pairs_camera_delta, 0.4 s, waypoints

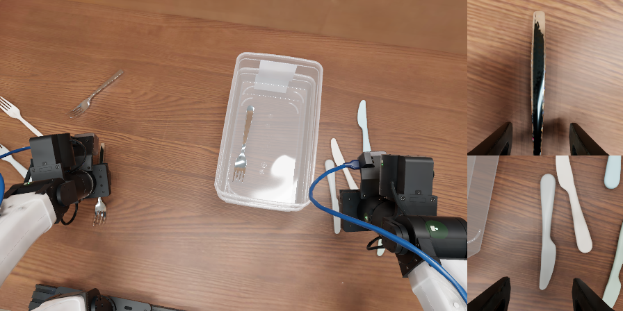R 229 88 630, -2 -5 100, 100 -5 2, 45. L -308 48 751, -3 -8 100, 100 -9 2, 41. Camera 754, 0 -31 -95

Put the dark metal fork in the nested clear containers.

R: rotation rx=+0.1 ry=+0.3 rz=+0.1 grip=+1 | L: position x=+1 y=+6 z=+10 rotation rx=-1.5 ry=-0.7 rz=-0.7 grip=-1
